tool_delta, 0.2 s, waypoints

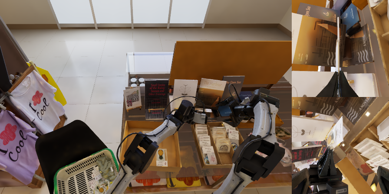R 413 661 490, -45 75 48, 44 65 -61, 93. L 313 735 552, 74 38 56, 2 82 -58, 3. Camera 876, 1 74 67, 100 -2 0

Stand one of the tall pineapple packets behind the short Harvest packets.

R475479473514492526501 L521457485519514511497
